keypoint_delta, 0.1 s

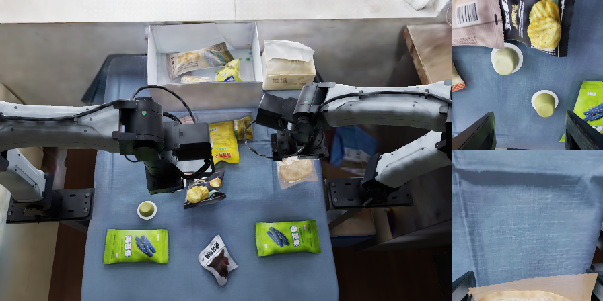R 172 803 317, 5 100 -1, 100 -5 5, 79. L -123 722 234, 1 100 0, 17 -1 -98, 52. Camera 860, 0 92 38, 100 0 0

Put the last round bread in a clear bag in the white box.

R497497501499497502490502502 L500500500501500495499500504
